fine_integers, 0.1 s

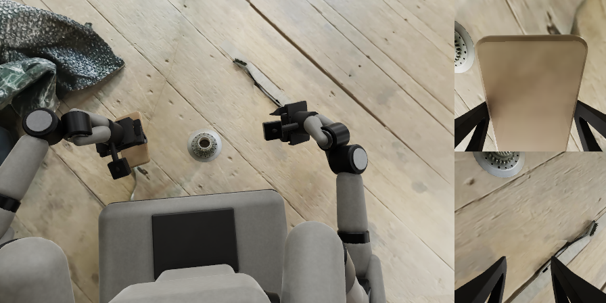R 374 -232 166, 30 47 -83, 92 10 39, 42. L 349 159 127, -5 -26 -97, -20 95 -24, 76. Camera 147 -33 971, 19 -8 -98, -8 -99 6
37436,-23204,16634,-18628,-22811,-8928,4151,34886,15881,12749,2914,-30294,3887,7629

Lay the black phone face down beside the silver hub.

37078,-24865,14496,-20464,-22574,-6434,4154,35666,17247,8686,2557,-31049,1177,3529
